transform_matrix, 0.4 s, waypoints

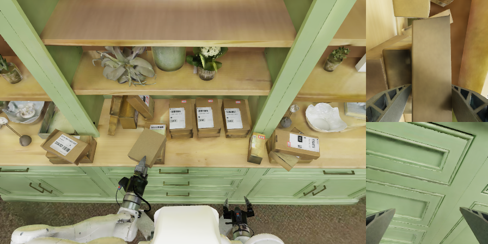R 301 -267 -145, 90 -8 -42, 3 -97 25, 87. L 419 178 106, 97 -22 0, 0 0 100, 45. Camera -3 3 1085, 54 0 -84, -1 -100 -1
right matrix: 0.426 0.034 0.904 0.301 0.241 -0.968 -0.077 -0.267 0.872 0.250 -0.421 -0.145; gripper: 0.087
left matrix: 0.223 -0.004 0.975 0.419 0.975 -0.002 -0.223 0.178 0.003 1.000 0.004 0.106; gripper: 0.045

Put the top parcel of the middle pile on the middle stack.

left matrix: 0.221 -0.027 0.975 0.430 0.975 0.004 -0.221 0.155 0.002 1.000 0.027 0.136; gripper: 0.000
